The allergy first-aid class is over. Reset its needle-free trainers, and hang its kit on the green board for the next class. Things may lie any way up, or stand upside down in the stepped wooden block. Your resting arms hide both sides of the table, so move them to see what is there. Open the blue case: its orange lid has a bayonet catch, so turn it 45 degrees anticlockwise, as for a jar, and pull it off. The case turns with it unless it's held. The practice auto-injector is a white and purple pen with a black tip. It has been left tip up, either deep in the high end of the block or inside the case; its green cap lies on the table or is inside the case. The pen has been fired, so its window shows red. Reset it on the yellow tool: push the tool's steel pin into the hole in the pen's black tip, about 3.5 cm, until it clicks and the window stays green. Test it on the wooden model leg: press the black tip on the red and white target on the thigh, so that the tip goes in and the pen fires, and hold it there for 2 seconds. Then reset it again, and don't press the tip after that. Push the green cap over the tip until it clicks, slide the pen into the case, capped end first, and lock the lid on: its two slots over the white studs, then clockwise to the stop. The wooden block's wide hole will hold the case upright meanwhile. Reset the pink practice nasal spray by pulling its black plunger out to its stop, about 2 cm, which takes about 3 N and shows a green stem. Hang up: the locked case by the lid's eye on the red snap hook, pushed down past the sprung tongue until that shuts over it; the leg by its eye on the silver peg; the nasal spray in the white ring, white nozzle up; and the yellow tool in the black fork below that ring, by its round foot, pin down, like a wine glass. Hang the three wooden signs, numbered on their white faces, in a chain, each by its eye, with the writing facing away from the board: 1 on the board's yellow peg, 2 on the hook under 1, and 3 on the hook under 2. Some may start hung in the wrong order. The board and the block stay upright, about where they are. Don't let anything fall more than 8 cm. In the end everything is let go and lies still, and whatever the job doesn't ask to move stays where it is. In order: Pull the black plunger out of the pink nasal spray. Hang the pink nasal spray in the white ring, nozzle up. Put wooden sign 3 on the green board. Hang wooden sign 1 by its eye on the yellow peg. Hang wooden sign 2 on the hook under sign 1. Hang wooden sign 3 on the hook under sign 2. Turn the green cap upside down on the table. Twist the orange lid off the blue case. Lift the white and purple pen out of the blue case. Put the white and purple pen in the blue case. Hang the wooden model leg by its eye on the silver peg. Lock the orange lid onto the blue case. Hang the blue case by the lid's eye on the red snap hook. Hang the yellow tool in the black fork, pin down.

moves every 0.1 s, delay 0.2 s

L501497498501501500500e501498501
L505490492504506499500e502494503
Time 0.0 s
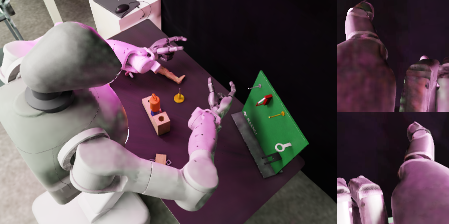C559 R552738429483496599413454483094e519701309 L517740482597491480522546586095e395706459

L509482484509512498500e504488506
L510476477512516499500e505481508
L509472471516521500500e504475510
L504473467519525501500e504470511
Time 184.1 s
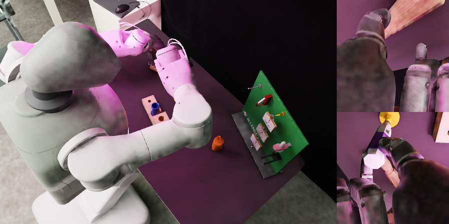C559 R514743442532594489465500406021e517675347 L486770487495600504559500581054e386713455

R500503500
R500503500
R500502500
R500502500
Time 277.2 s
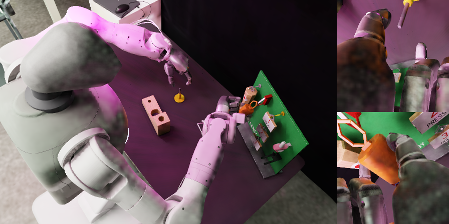C559 R576731391593524528530494405041e505714286 L513765448504597475599500517053e413689460

hold
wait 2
R502500501
R503500501
R503500501
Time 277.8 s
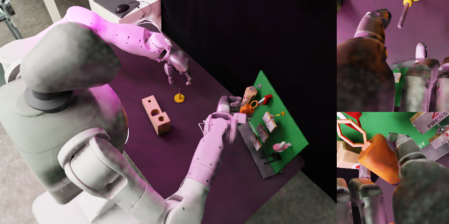C559 R577730391593524529531495405041e505714287 L513765448504597475599500517053e413689460

R503500501
R502500501
R502500501
R503500502
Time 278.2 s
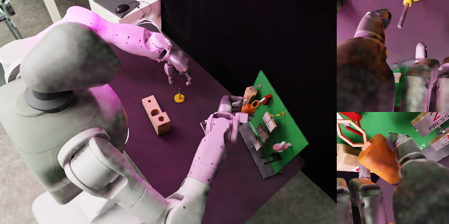C559 R578730391593524529531495405041e505714287 L513765448504597475599500517053e413689460

R503500502
R503500501
R502501501
R501502501
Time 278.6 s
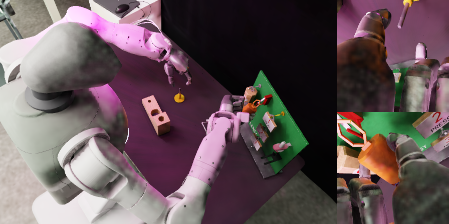C559 R579730392593524529531495405041e506714288 L513765448504597475599500517054e413689460

R501503501
R502503501
R502502501
R501502501501500499490
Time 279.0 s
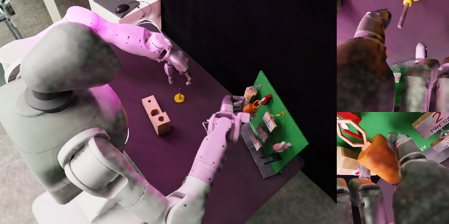C559 R580732392593525529531494405041e506715289 L513765448504597475599500517054e413689460

R501503501
R501504501501500498490
R501502501
R501502500501500498490
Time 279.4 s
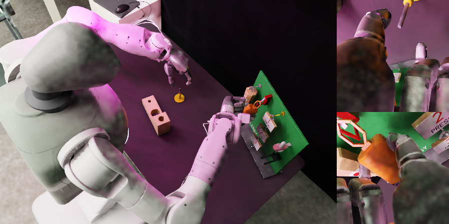C559 R581733392593523529531495405041e506715289 L513765448504597475599500517054e413689460

R501502501501500497490
R501504501501500497490
R501503501501500497490
R501502500
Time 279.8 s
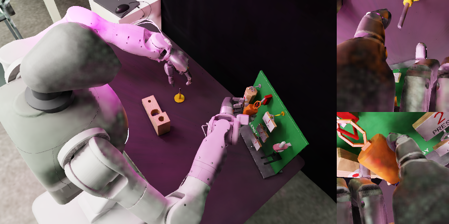C559 R581734393594518529531495405041e505716289 L513765448504597475599500517054e413689460

R501502500501501498490
R501503501502500497490
R501504501501500497490
R502503501501500497490
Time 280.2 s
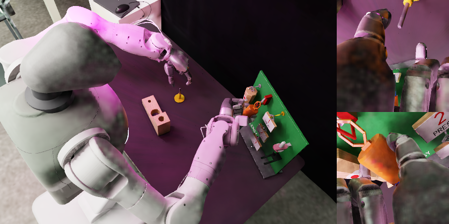C559 R582735393594515529530495405041e504716289 L513765448504597475599500517054e413689460

R501502501
R501502501501500498490
R502502501502500496490
R501503501502500495490
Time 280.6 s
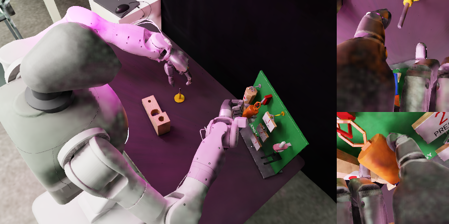C559 R582736393595511530530496405041e504717289 L513765448504597475599500517054e413689460

R501502500501500497490
R502502500501500497490
R502502501502500495490
R501502501502501495490
